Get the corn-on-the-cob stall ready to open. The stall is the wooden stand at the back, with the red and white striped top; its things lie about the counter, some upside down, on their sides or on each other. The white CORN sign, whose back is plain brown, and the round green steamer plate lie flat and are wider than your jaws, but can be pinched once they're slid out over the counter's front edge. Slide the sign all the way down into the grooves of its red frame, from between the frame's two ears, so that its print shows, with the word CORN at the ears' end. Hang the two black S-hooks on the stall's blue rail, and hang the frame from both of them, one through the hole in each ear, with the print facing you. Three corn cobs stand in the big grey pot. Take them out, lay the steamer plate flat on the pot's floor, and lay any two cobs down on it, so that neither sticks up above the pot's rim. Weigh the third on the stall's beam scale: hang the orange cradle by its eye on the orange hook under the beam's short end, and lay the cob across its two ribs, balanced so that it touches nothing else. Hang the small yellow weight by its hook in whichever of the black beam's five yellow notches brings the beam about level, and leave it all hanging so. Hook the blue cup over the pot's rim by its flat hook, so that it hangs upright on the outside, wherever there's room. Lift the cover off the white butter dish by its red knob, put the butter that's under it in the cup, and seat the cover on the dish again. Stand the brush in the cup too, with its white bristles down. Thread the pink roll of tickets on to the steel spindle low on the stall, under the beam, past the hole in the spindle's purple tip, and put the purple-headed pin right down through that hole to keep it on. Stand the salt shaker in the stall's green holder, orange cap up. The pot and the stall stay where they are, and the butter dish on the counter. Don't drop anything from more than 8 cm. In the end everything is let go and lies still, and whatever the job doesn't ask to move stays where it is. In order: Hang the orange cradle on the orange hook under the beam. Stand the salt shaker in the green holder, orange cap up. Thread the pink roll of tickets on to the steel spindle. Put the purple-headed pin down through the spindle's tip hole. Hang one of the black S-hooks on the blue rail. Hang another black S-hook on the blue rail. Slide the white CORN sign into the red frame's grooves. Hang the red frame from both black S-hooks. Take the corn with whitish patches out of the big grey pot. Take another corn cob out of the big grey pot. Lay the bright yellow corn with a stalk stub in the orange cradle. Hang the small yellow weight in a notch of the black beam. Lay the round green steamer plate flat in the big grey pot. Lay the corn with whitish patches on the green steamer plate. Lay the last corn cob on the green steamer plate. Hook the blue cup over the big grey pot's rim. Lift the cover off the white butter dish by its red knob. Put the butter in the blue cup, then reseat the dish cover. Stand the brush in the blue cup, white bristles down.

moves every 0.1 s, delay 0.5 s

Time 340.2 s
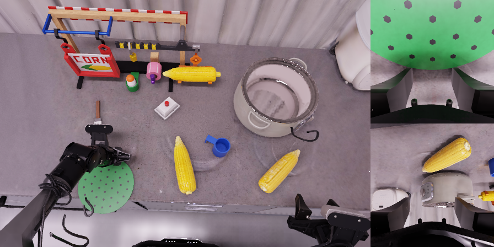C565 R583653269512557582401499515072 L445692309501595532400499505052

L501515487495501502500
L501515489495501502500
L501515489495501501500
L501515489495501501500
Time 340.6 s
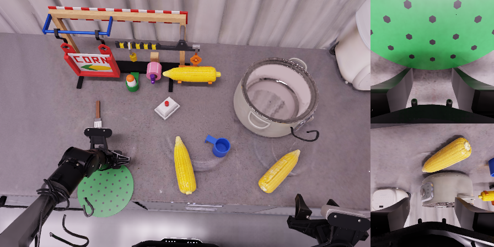C565 R583653269512557582401499515072 L445692306501595533400500505052

L501515489495501501500
L501515490495500501500
L501515490495500501500
L501514490495500501500
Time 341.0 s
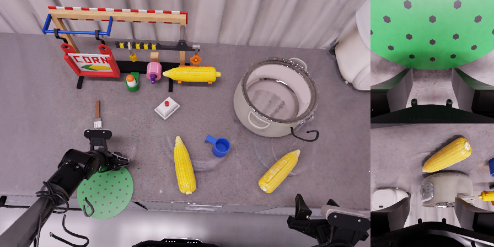C565 R583653269512557582401499515072 L445692305501595533400499505052

L501514487495501501500
L501513484494501501500
L501513484494501501500
L501513485494501501500
L500513487494500502500
L500513488494500502500
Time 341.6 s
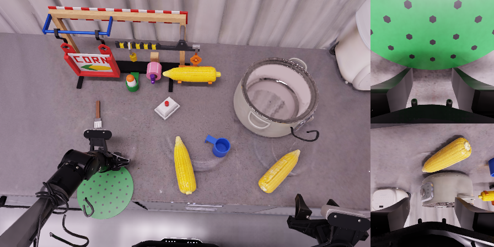C565 R583653269512557582401499515072 L445692305501594533400500505052

L500512488494500502500
L500513488494501501500
L500512489495501501500
L500512490495501501500
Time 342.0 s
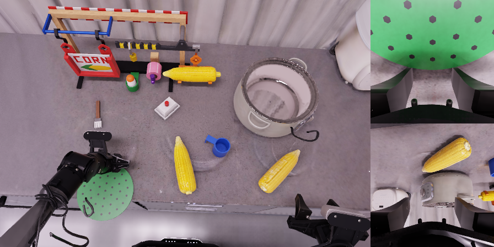C565 R583653269512557582401499515072 L445692304501594533400500505052

L500512490495501501500
R491505505501494498482 L500508495496500501500
R481511510501488496482 L500505500498500501500
R471514513503483493472 L500502503499500500500
